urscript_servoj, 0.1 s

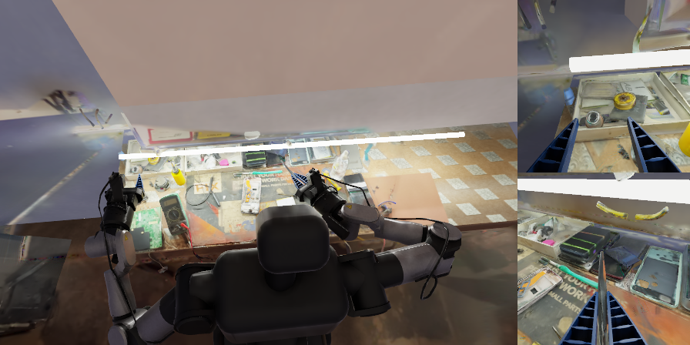R joints -21 -81 42 -144 13 36 -8, 407 -117 72, 80 51 -32, 53 -85 -2, 9. L joints 14 45 40 -119 -111 -44 -76, 434 476 130, 96 -1 -27, -3 -100 -5, 52. Camera -122 40 1145, 46 -2 -89, -9 -100 -2
servoj([-0.3700, -1.4191, 0.7377, -2.5074, 0.2294, 0.6234, -0.1451]) # right
rq_move(232) # right
servoj([0.2363, 0.7786, 0.6923, -2.0821, -1.9412, -0.7673, -1.3200]) # left
rq_move(124) # left

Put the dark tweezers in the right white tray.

servoj([-0.3817, -1.4061, 0.7391, -2.4954, 0.2154, 0.6266, -0.1487]) # right
rq_move(255) # right
